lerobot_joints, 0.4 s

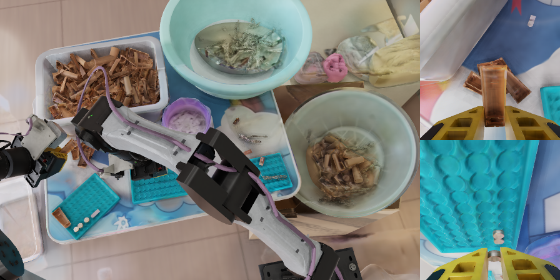R joints 49 139 118 -86 13 -38, 291 46 43, -2 -36 -93, 100 -3 -1, 10. L joints 23 103 63 -42 39 77, 347 268 68, 35 -53 -77, -83 -55 1, 16. Camera -1 -12 857, 38 -7 -92, -18 -98 0
{"right_j1.pos": 48.9, "right_j2.pos": 138.5, "right_j3.pos": 118.1, "right_j4.pos": -86.3, "right_j5.pos": 12.7, "right_j6.pos": -37.9, "right_grip.pos": 10, "left_j1.pos": 22.9, "left_j2.pos": 102.9, "left_j3.pos": 63.1, "left_j4.pos": -42.2, "left_j5.pos": 38.6, "left_j6.pos": 76.8, "left_grip.pos": 17}

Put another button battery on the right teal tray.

{"right_j1.pos": 48.9, "right_j2.pos": 136.9, "right_j3.pos": 116.7, "right_j4.pos": -85.5, "right_j5.pos": 12.7, "right_j6.pos": -37.9, "right_grip.pos": 4, "left_j1.pos": 22.9, "left_j2.pos": 102.9, "left_j3.pos": 63.1, "left_j4.pos": -42.2, "left_j5.pos": 38.6, "left_j6.pos": 76.8, "left_grip.pos": 11}
